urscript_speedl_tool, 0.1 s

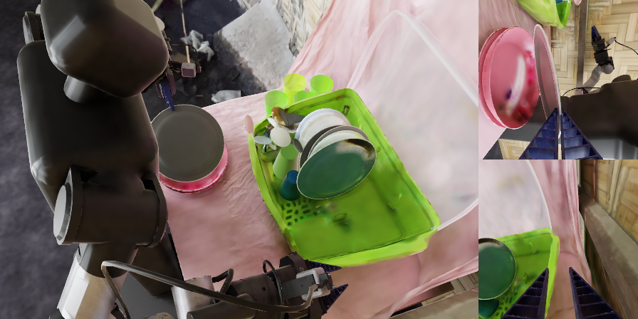R 190 728 166, 90 29 32, 29 15 -94, 31. L -194 884 688, 40 13 -91, 6 -99 -12, 5. Camera 1026, 0 86 50, 100 0 0

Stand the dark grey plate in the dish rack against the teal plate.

speedl(in_tool([0.000, 0.000, 0.000, 0.00, 0.00, 0.00]), a=5) # right
rq_move(180) # right
speedl(in_tool([-0.002, 0.132, -0.017, 0.00, 0.00, 0.00]), a=5) # left
rq_move(255) # left
